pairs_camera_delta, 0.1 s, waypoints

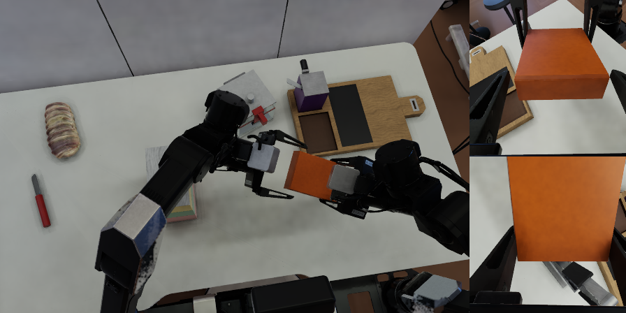R 188 49 757, -57 -11 81, 28 -96 7, 76. L 112 27 737, 93 28 25, -27 96 -5, 96. Camera 922, 0 -33 -95

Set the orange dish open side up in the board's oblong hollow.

R: position x=+0 y=-1 z=-1 rotation rx=-0.1 ry=+0.1 rz=+0.1 grip=-14 | L: position x=+8 y=+2 z=+5 rotation rx=-0.9 ry=-0.4 rz=-0.5 grip=+1
